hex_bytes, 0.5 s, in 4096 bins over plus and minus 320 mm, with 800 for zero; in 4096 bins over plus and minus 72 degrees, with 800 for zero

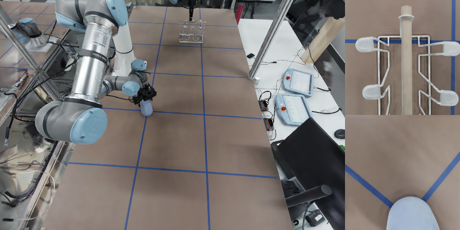R -173 912 744, 1 100 0, -81 0 -58, 87. L 168 803 1644, 0 100 0, -6 0 -100, 37. Camera 1006, 0 81 58, 100 -1 0

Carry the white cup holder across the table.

7F97896518008008000008757F28A5800800800928
